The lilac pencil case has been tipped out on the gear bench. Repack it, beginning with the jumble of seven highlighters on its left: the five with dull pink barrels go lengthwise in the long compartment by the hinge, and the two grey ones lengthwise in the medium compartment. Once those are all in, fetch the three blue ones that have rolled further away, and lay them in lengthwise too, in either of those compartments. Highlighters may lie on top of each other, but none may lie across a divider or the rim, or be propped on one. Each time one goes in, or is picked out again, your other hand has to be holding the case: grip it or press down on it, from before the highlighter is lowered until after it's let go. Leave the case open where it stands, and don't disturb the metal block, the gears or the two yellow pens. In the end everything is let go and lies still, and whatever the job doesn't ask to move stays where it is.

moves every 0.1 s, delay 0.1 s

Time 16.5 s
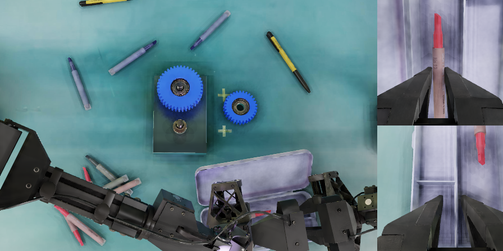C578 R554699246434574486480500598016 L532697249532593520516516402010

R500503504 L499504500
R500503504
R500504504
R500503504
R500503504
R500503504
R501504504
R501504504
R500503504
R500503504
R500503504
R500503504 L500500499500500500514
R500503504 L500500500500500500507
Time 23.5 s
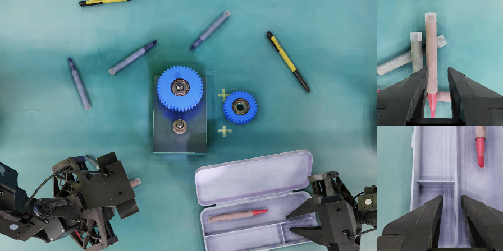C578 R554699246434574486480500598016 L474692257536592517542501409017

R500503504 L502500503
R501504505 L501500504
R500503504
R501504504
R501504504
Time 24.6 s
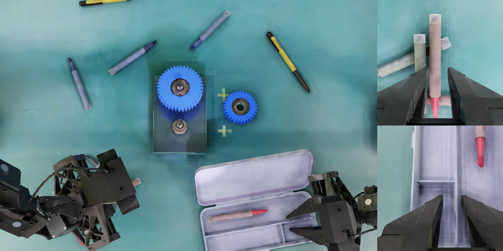C578 R554699246434574486480500598016 L474694258535592518544500410017

R500503504 L498507498
R500503504 L499507498
R501504504 L499506498
R500503504 L499504498
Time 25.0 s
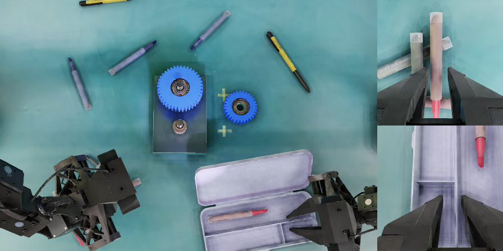C578 R554699246434574486480500598016 L473696258535592518544501410017

R500503504 L499502498
R500503504 L499501498
R501504504 L499501498
R500503504 L499501498
R501503504 L498501498
R500503504 L499501499
R500503504
R501503504
R500503504
R500503504
R500503504
R500503504
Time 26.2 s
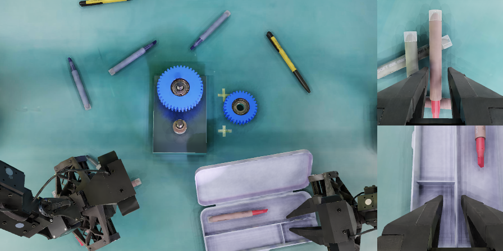C578 R554699247434574486480500598016 L473697258535592518543501410017

R501503504 L500500500500499500483
R500503504 L500500500500499500483
R500503504 L500500500501500500491
R500503504 L500500500500499500491
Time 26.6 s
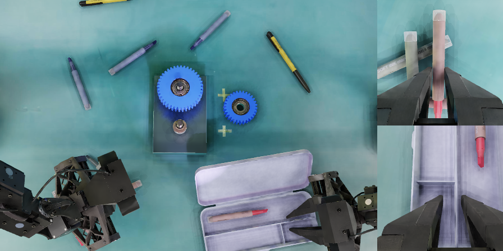C578 R554699247434574486480500598016 L473697258536592518543501410010

R500503504 L500500499500500500491
R500503504 L501487500
R500503504 L501474500
R500503504 L502464499
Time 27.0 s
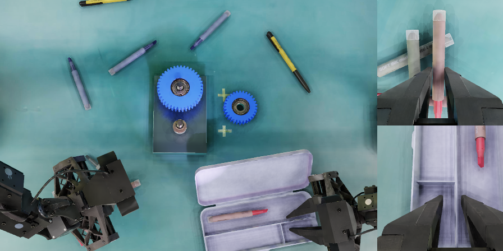C578 R554699247434574486480500598016 L472695258534592519543503410010

R500503504 L504458498
R500503504 L505469497498500497491
R500503504 L505482497
R500503504 L504490497
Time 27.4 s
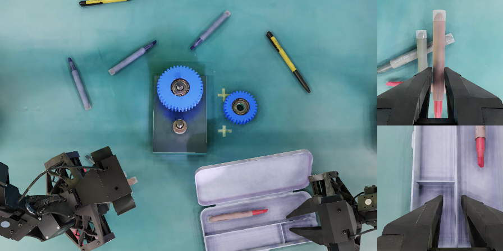C578 R554699247434574486480500598016 L472687258534592519544502410010

R501504505 L504492497
R500503504 L505492497
R500503504 L505492497
R500503504 L504493497
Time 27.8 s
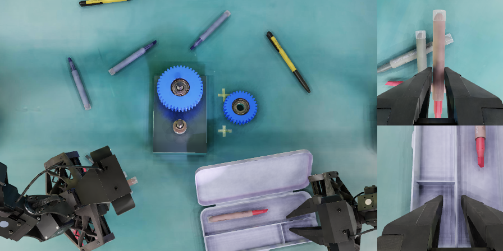C578 R554699247434574486480500598016 L473686258535592518544502410010

R500503504 L503496499
R500503504
R500503504
R500503504
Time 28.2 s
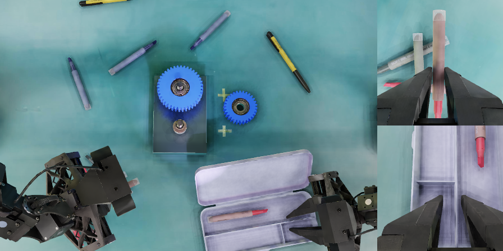C578 R554699247434574486480500598016 L473685258536592518543501410010

R500503504 L513493496501501501491
R500503504 L525486491502503501491
R500503504 L521490493502502501491
R500503504 L525497495503501502491
R500503504 L532501494503502502491
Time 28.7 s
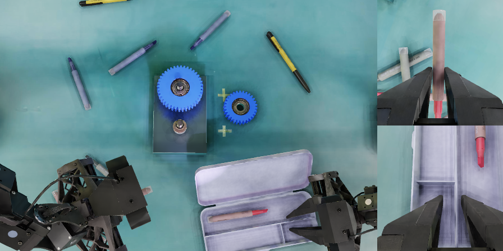C578 R554699247434574486480500598016 L481680254537591518539502408010

R500503504 L537501493503503502491
R500503504 L540501496503503502491
R500503504 L541502498503503502491
R500503504 L540501500503502501491
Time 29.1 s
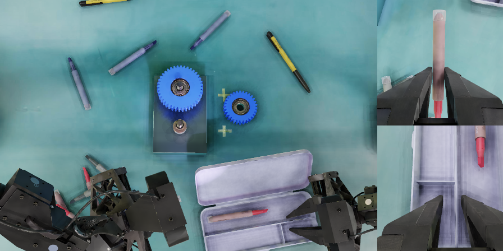C578 R554699247434574486480500598016 L494679251536591519533506406010

R500503504 L540500503503502501491
R500504504 L541501503503503501491
R500503504 L537501505503502501491
R500503504 L538501506503502501491
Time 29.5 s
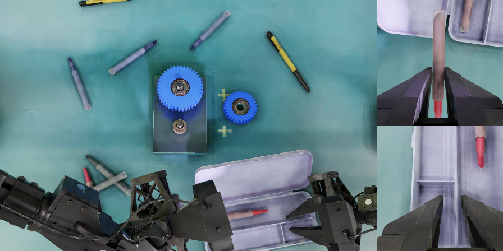C578 R554699247434574486480500598016 L508679251536591521529510405010

R501504504 L540500506503504502491
R500503504 L533500506502503501491
R500503504 L534499507502502501491
R501504504 L538499506503503501491
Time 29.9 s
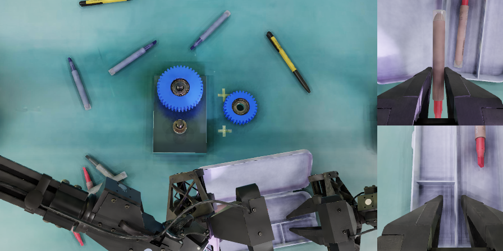C578 R554699247434574486480500598016 L520679252535591522523514404010

R500503504 L528498505502502500491
R500503504 L527507506502502500491
R500503504 L528512504502503500491
R500503504 L524511504
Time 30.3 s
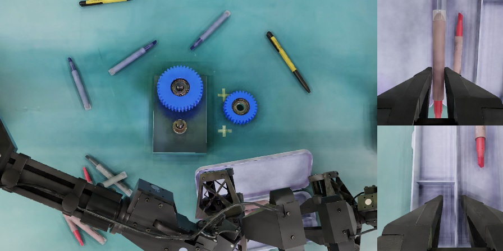C578 R554699247434574486480500598016 L530682252535591523517518403010

R500503504 L515514505
R500503504 L507516502
R500503504 L505516501
R500503504 L504513502
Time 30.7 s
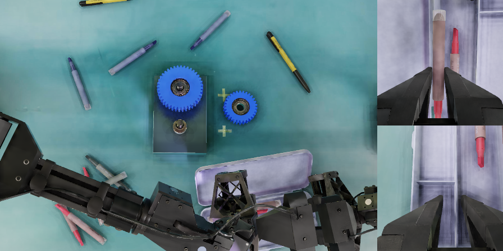C578 R554699247434574486480500598016 L534688252535591523516518403010

R501504504 L502512503
R500503504 L501509503
R501504504 L499508503
R500503504 L499508503
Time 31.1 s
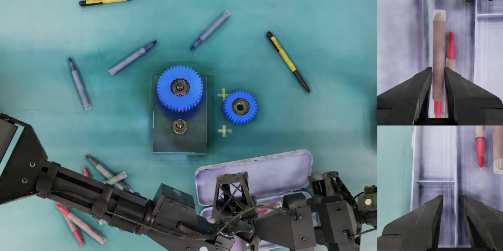C578 R554699247434574486480500598016 L534691252536590523516518403010

R500503504 L499510503
R500503504 L499511503
R501503504 L499510504
R500503504 L498506503
